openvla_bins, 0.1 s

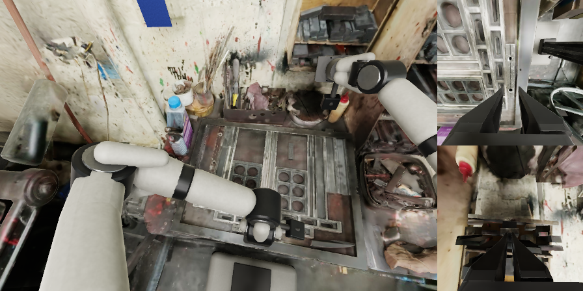R 330 -239 659, 17 -41 90, -99 -6 16, 8. L 109 239 620, 10 50 86, -19 86 -47, 28. Camera 735, -10 -50 -86

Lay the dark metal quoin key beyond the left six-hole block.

126 130 126 128 127 128 0 123 124 127 129 129 129 77
